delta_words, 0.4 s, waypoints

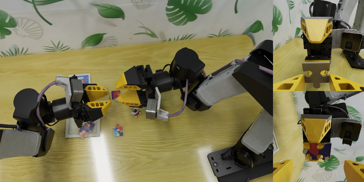R -40 583 249, -96 0 -27, -5 -99 16, 62. L -83 588 236, 96 0 27, 26 -19 -95, 29. Camera 753, 0 92 40, 100 0 0

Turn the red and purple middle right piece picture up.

R right 1 down 2 near 1 tipnear 1 L left 2 away 1 tipaway 0 close 3
